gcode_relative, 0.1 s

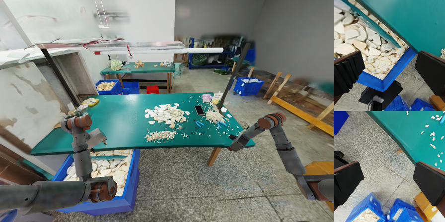R 575 -439 165, 26 3 -96, 64 -76 15, 72. L 568 450 163, 25 0 -97, 64 -75 17, 72. Base. Camera 150 -2 781, 79 0 -61, 0 -100 -1

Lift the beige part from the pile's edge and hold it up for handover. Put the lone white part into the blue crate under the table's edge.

M100 (base) 4.0 -2.8 0.0
